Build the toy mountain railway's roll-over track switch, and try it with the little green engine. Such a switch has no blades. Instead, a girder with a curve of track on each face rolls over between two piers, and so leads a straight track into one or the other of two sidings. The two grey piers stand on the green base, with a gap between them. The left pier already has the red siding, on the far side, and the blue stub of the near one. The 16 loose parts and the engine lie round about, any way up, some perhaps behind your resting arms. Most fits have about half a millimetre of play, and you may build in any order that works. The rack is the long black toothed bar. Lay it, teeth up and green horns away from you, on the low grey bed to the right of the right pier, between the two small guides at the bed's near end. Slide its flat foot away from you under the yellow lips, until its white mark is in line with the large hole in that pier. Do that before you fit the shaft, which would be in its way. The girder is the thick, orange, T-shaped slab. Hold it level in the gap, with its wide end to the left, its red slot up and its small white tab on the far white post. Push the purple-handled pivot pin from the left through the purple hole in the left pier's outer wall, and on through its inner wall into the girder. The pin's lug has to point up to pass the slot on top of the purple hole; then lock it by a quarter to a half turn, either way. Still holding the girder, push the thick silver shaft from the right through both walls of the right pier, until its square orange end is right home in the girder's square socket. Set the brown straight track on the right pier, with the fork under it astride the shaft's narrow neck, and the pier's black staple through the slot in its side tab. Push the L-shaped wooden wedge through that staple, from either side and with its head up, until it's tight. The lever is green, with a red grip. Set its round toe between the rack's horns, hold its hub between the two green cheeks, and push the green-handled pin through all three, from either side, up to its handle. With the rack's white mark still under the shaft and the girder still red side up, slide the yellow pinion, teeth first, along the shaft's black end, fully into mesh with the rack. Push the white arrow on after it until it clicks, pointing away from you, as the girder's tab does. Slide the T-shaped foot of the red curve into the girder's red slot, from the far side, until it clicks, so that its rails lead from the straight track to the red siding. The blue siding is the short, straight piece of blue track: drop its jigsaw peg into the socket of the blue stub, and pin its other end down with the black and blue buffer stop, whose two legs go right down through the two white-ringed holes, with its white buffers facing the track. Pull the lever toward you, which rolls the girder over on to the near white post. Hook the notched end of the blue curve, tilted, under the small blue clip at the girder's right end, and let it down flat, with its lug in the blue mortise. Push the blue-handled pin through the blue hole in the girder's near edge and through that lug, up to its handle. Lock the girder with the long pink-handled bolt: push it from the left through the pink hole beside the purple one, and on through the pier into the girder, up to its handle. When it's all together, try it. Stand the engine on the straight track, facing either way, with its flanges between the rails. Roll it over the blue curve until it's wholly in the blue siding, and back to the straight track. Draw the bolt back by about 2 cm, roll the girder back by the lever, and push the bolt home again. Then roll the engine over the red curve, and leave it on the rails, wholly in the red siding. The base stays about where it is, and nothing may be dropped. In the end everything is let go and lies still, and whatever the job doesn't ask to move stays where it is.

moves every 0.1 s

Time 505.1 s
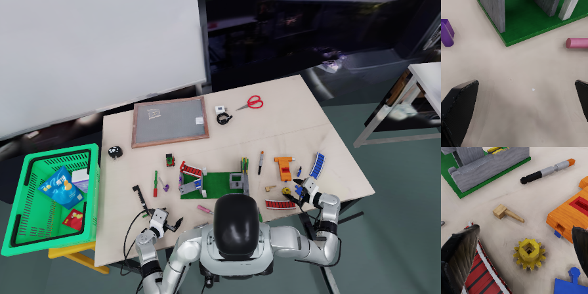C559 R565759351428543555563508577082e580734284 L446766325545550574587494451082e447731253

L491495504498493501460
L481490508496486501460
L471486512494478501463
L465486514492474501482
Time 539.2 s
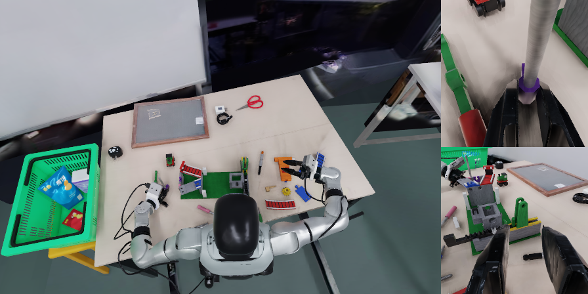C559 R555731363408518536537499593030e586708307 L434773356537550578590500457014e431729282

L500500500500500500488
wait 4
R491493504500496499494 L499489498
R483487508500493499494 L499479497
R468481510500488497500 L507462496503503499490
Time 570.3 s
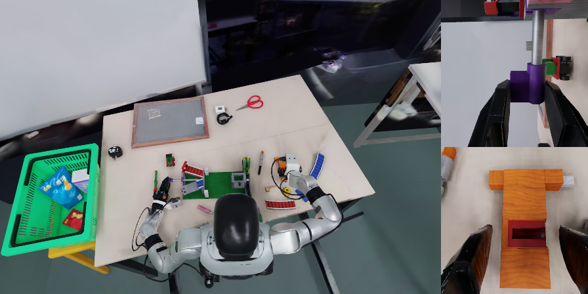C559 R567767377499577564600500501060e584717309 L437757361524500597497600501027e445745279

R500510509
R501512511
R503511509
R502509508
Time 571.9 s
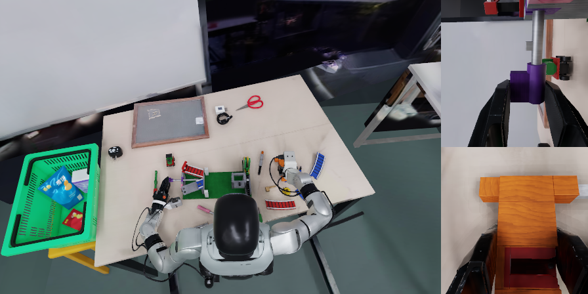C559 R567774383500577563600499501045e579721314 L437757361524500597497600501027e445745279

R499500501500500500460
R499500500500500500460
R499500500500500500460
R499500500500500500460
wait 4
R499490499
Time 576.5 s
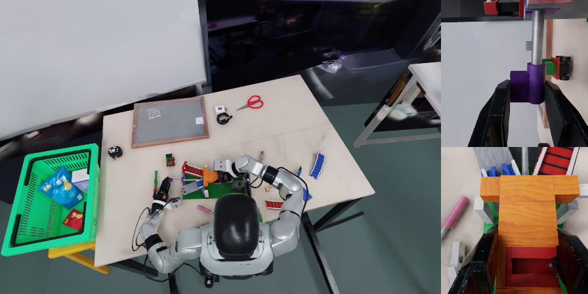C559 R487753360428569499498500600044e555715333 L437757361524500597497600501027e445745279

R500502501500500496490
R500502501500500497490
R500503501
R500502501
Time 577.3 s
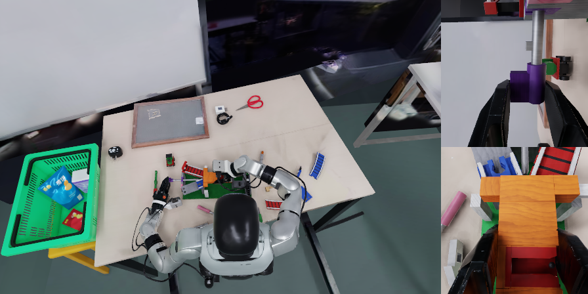C559 R486755360430572499498500600044e554715334 L437757361524500597497600501027e445745279

R500505500
R500503500
hold
hold
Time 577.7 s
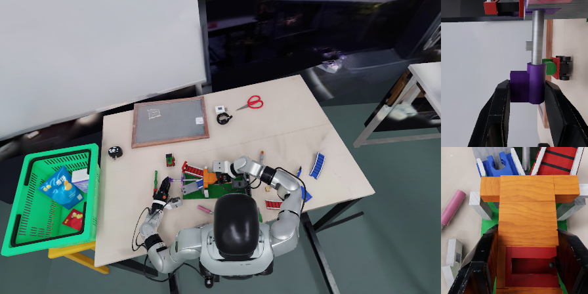C559 R486756360430572499498500600044e554716334 L437757361524500597497600501027e445745279

hold
R500503501
R500506501
R500507501
R500506501
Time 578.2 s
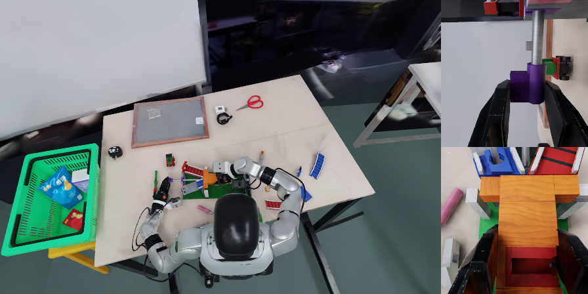C559 R486758360430571499498500600044e554717333 L437757361524500597497600501027e445745279

R500504501
R500504500
R500502500
hold
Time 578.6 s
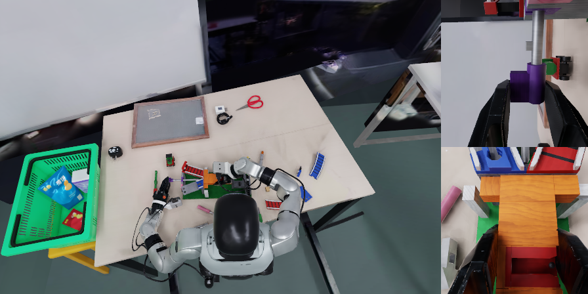C559 R486759360430571499498500600044e553717333 L437757361524500597497600501027e445745279

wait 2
L502500500
L504500500
L507500500
L508500500
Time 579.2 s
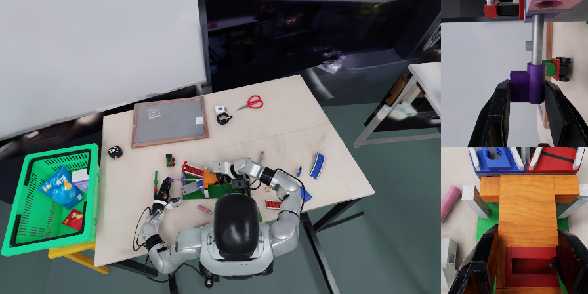C559 R486759360430571499498500600044e553717333 L438757361524500597497600501027e445745278

L508500500
L507500500
L508500500
L508500500
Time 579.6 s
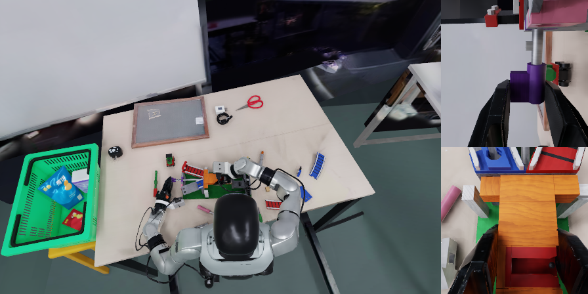C559 R486759360430571499498500600044e553717333 L440757361524500597497600501027e446746278

L506500500
L504500500
L504500500
L504500500
L504500500
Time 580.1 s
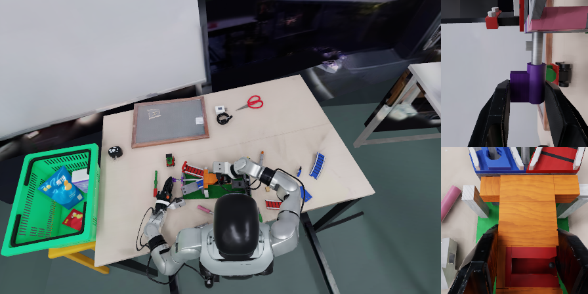C559 R486759360430571499498500600044e553717333 L440756361523500597497600501027e447746277

L504500500
L503500500
L503500500
L502500500
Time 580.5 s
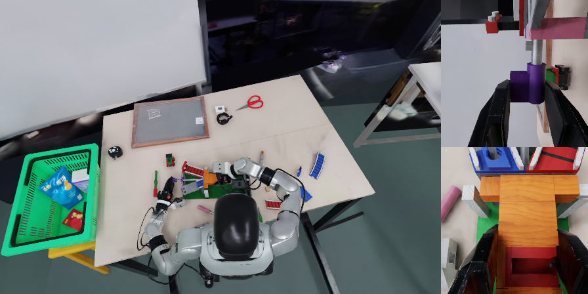C559 R486759360430571499498500600044e553717333 L441757361524500597498600501027e447746277

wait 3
L500499500
R500499500 L501500500
R500499499 L502500500501501500490
R499500499 L503500500
R499501498 L503500500
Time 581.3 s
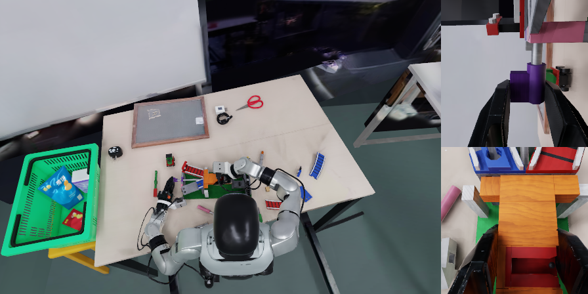C559 R486759360430572499498500600044e553717333 L442757361524499597498600501027e447746277

R500502499 L504500500
L504500500
R500501500 L505500500
R500501500 L504500500
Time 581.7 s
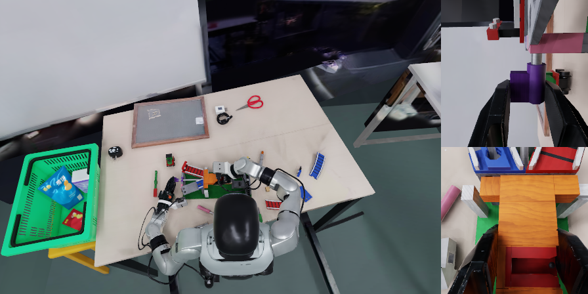C559 R486759360430572499498499600044e553717333 L443757361525499597498600501027e448747277

R500500501 L503500500
R499499500 L503500500
R499498499 L502500500
R500499499
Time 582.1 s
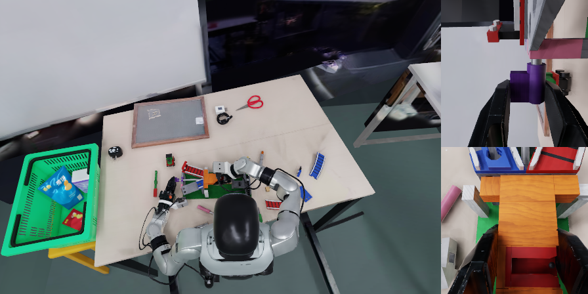C559 R486759360430572499498500600044e553717333 L443757361525499597498600501027e448747277

R500500499
hold
hold
hold
hold
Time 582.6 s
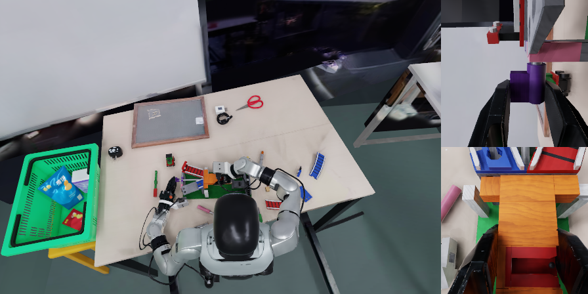C559 R486759360430572499498500600044e553717333 L444757361525499597498600502027e448747277

hold
hold
R500500500 L501500500
R500499500 L501500500500501500490
L502500500
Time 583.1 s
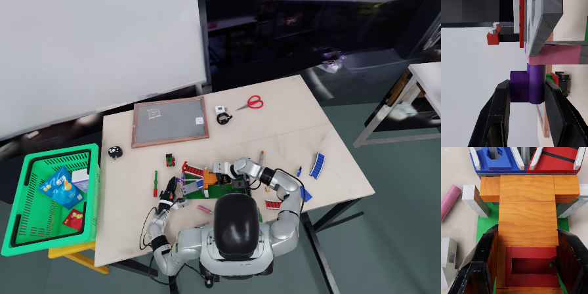C559 R486759360430572499498499600044e553717333 L444757361525499597498600502027e449747277

R500500499 L503500500
R500501499 L504500500
L505500500
R500501500 L504500500
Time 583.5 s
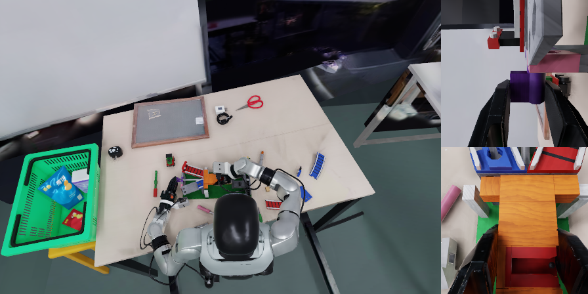C559 R486759360430572499498499600044e553717333 L445757361526499597498600502027e449747277

R500501501 L504500500
R500501502 L504500500
R500500502 L503500500
R500499501 L502500500
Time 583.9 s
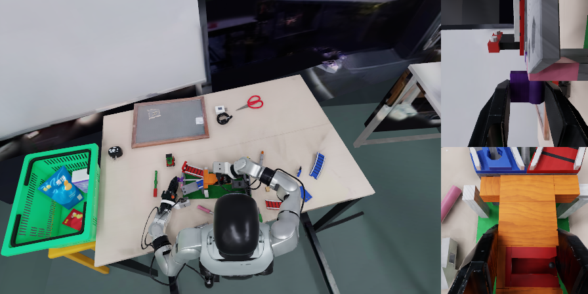C559 R486759360430571499498500600044e553717333 L446757361525499597498600502027e449747277

R500499500 L502500500
L502500500
R500500500 L502500500
L502500500
L502500500
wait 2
L501500500497501500490
L501500500493501500490
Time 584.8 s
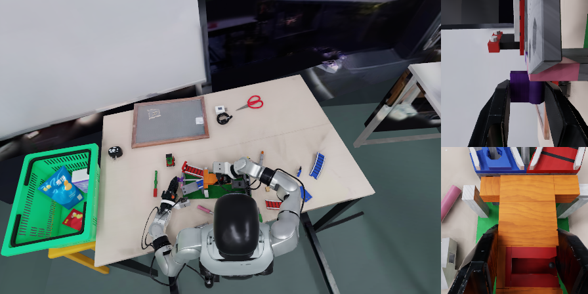C559 R486759360430571499498500600044e553717333 L446756361525499597497600501027e450747276

L501501501487501499490
L501501501484500499490
L501501501482500499490
L500501501482500499490
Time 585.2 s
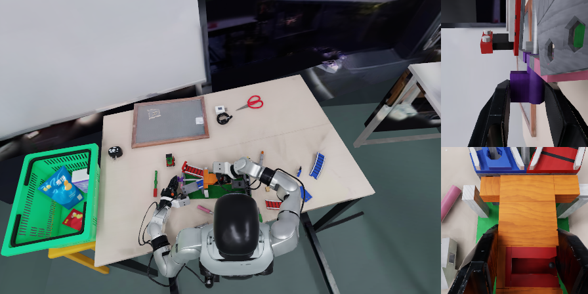C559 R486759360430572499498500600044e553717333 L446757361525519595498598481027e448746276

L500501500482501499490
L500501500481500499490
L500501500481500499490
L500501500481500499490
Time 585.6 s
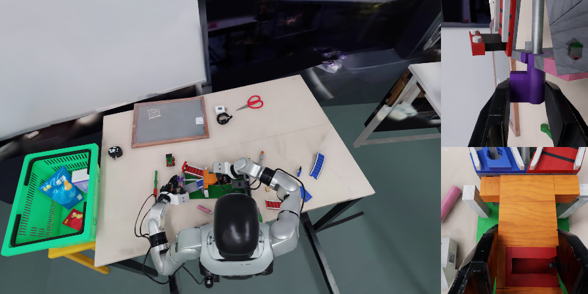C559 R486759360430572499498500600044e553717333 L446757361525537589498593462027e445745277

L500501501482500499490
L500501500482500499490
L500501500482500499490
L500501500481500499490
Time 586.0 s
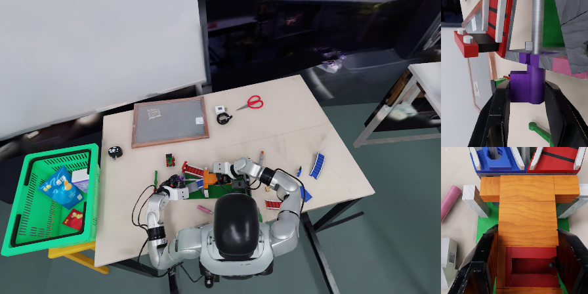C559 R486759360430572499498500600044e553717333 L446758361525558577498580440027e441743283

L500502500481500499490
L500502500481500499490
L501501499482500498490
L501502499482500498490
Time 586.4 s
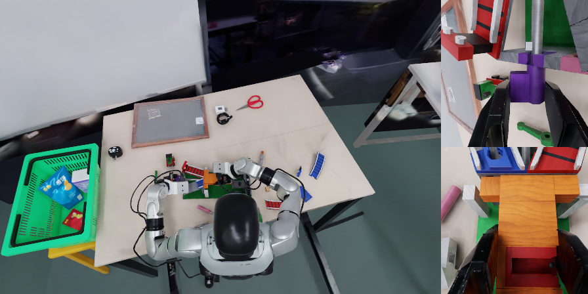C559 R486759360430572499498500600044e553717333 L446758361525574562498565424027e438739290

L501502499482499498490
L501502499482499498490
L501501499484500498490e487478517
L501501499485500497490e487476514
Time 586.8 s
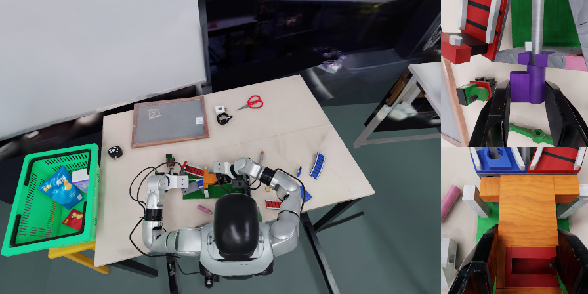C559 R486759360430572499498500600044e553717333 L446758361524585546498548412027e435734297

L501501499486500497490
L501500500487499497490
L501500500487499498490
L501500500487499498490e495481515
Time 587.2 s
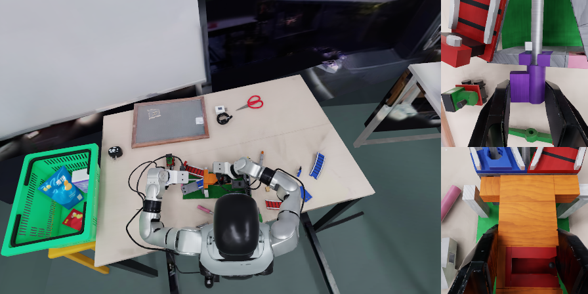C559 R486759360430572499498500600044e553717333 L446758361524592531498533406027e433729302

L501500500487499497490e495478515
L501500499487499497490
L501500500487498497490
L501500500487498497490
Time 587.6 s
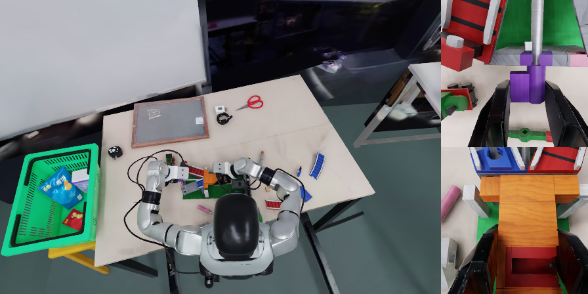C559 R486759360430572499498500600044e553717333 L446758360524595519498520402027e433724307

L500499500489498497490e502486514
L501499500491498497490e501486511
L501499500493498497490
L501499500493498497490
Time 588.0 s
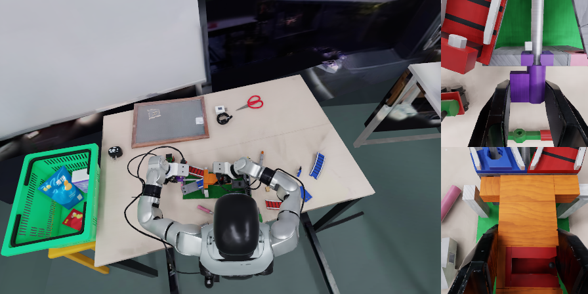C559 R486759360430572499498500600044e553717333 L446759360525597507498508400027e434720312

L501498501494498498490
L501498501494498498490
L501498501495498498490
L501498500495498497490
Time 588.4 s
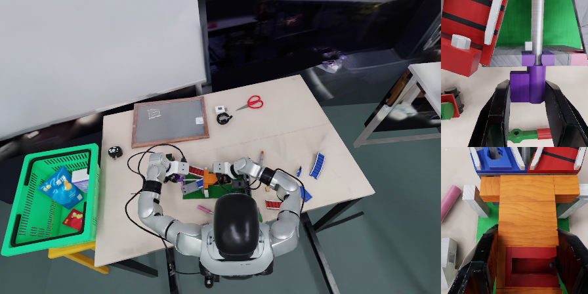C559 R486759360430572499498500600044e553717333 L446759360524597500498500400027e434717315

L501498501497498497490
L501498501499498497490
L501498501500498497490
L501497501500498498490
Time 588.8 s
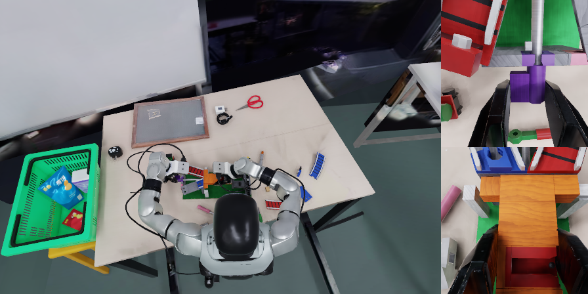C559 R486759360430572499498500600044e553717333 L446759360525597498498498400027e435716315

L501497501500498498490
L501497501
L501498501
L501498501
L500498501
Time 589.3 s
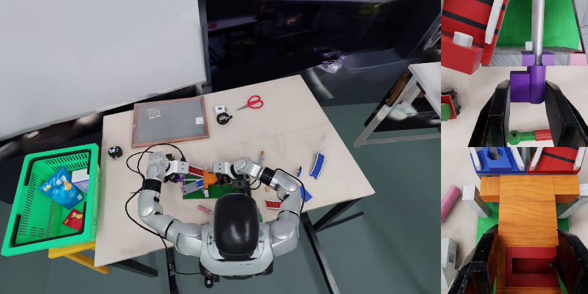C559 R486759360430572499498499600044e553717333 L446759360526597498500498400027e435716315

L500498501
L500498501
L500498501
L500498501
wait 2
R500501500500501501490
hold
R499501500500500502490
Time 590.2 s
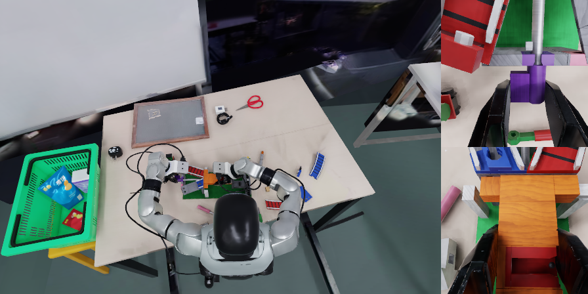C559 R486759360430571499499499600044e554717333 L446759360526596498500498400027e435716315

hold
R500500500500500502490
R500501501
hold
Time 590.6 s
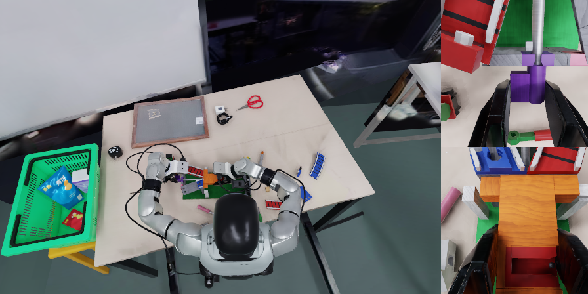C559 R486759360429570500499499600044e554718333 L446759360526596498500498400027e435716315

hold
hold
hold
R500500500500500501516 L500500501500500500517
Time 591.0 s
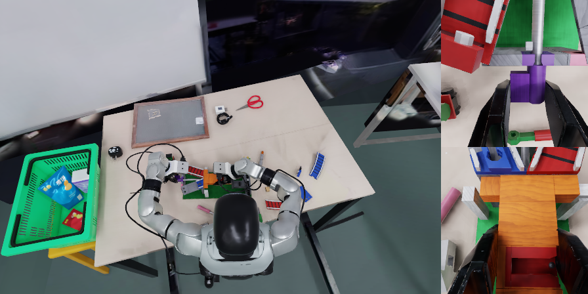C559 R486759360428570499499499600044e554718333 L446759360526596498500498400027e435716315

R500500499500500501516 L500500501500500500517
R500500500500500500513 L500500501500500500513
L497504498
L497504498
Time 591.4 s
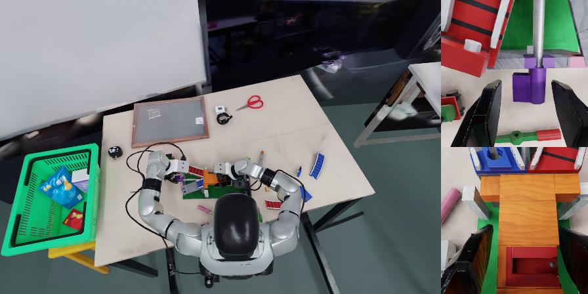C559 R486759360428569499499500600058e554718333 L447758360527596498499498400042e435715316

L498503499
L498502499
L499502500
hold
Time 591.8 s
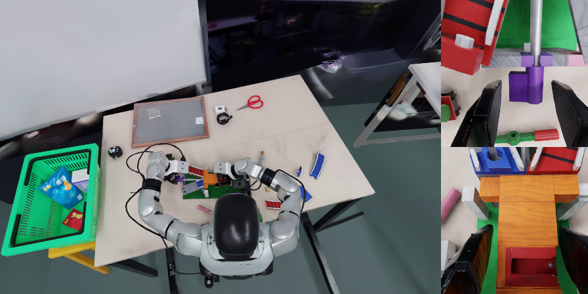C559 R486759360428569499499500600058e554718333 L446758360527596497499497400042e435715316

hold
hold
R507493500 L497490501
R514486500 L494481501
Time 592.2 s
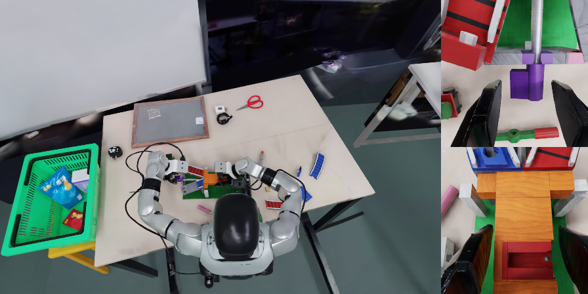C559 R488758361429570501500499600058e555717333 L445756360526596498500498400042e435714316

R516479498500501502500 L496471508506499499500
R513476495499502504500 L500468514511499497500
R517467495499507506500 L507458524519499493500
R521459496499511508500 L512447532526499490500
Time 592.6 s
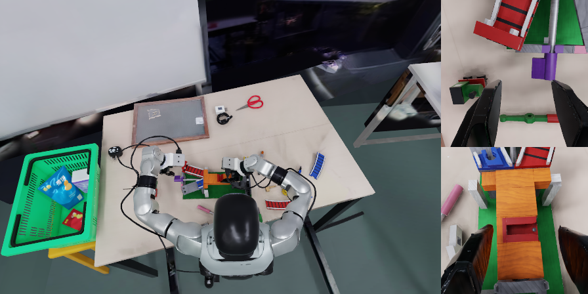C559 R496749362427568507507498600058e564713330 L445744366530594513502513401042e433708315

R528451492498518510500 L517440530529498484500e494481491
R534447490498524512500 L521437526530498480500e493483488
R538456485497530511500 L522442515526498473500
R540466483497534510500 L522448507523498469500
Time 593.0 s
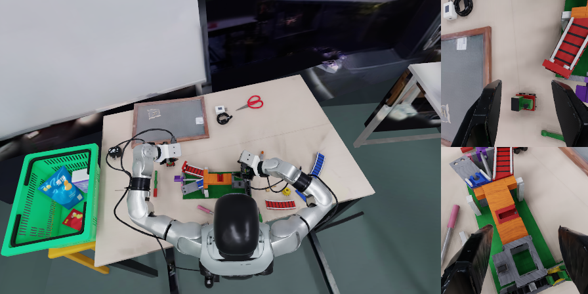C559 R511733361427560533541501591058e578709320 L451726374550575544514543411042e431703310

R538489483496536507473e528503459 L509453497519495465500
R537505486496537505473e522507461 L501458491517494463500
R534525495495537501485 L488471482512491462500
R534536505496538498500 L480479477510489461500
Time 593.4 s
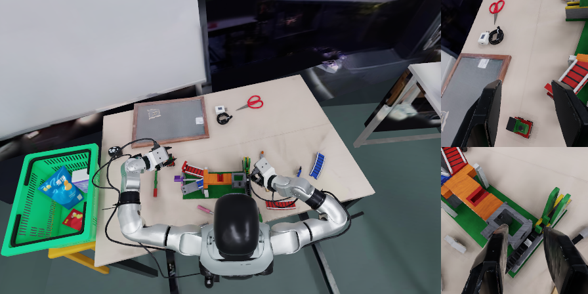C559 R525738359448561560578506562032e585712307 L447721368567545558544539419042e427702298

R530549515495535496500 L476492472505488464500
R530558520494533493500 L475499471503488465500
R529558526494529491500 L478507476500488471500
R530556527494526490500 L479515481498487477500
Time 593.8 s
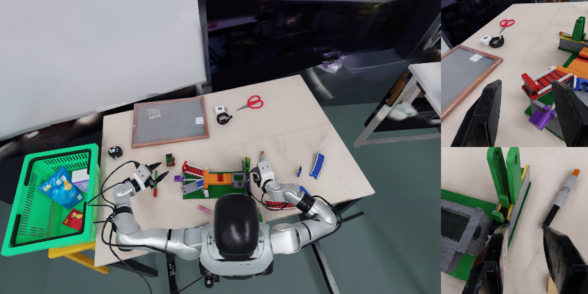C559 R533756366476567570596504529032e581723308 L440727357571522567566513426042e427697291

R524545521495519491500 L484521487495489485500
R519533517496514493500 L486522491494490490500e496517488
R512519509498507495500 L491514496496494495500e497513490
R507510503498503497500 L495505499
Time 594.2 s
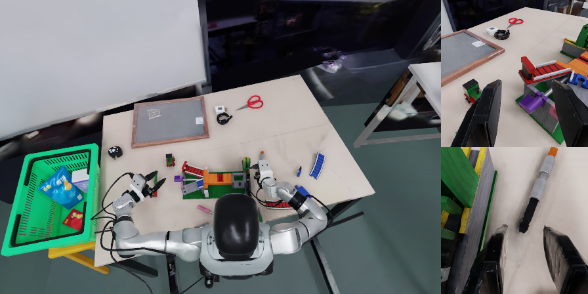C559 R538766372491571570599498515032e577728311 L437733354566517573574499433042e426701288

R504505499 L498497503
R501504498 L497502499
R501504497 L498502499
R501504497 L498502499
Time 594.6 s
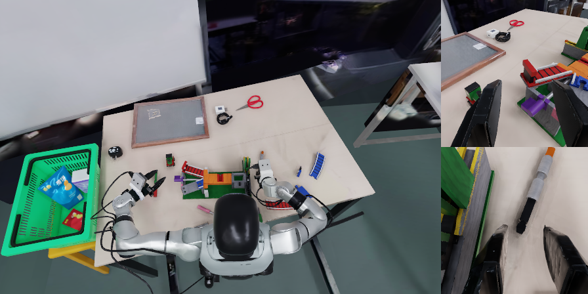C559 R538766373492571570599497514032e577728311 L437733354566517574575500433042e426702288

R501503497
R501503498
R500502499
hold
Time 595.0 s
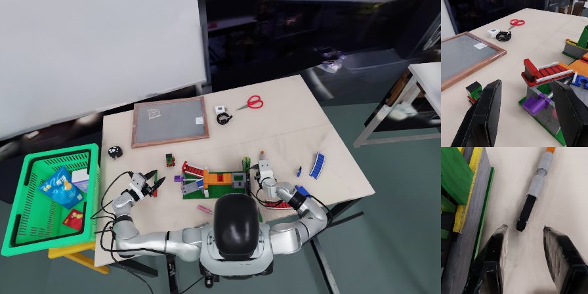C559 R539766372492572569599497514032e577728311 L437733354565517574575501434042e426701288

hold
R500506505500500501500
R500510510500501502500
R500510512
R499507512501500502500
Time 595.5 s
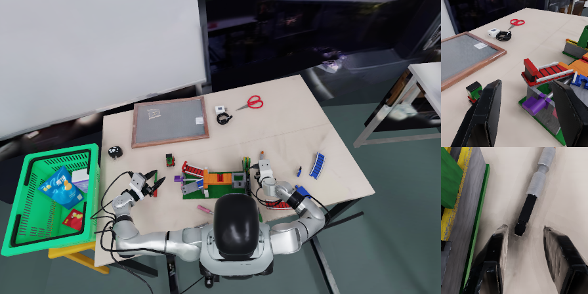C559 R539770374491572569599499513032e575730312 L436733354565517574575501433042e426701288

R499505511
R499505510
R499503509
R499503508
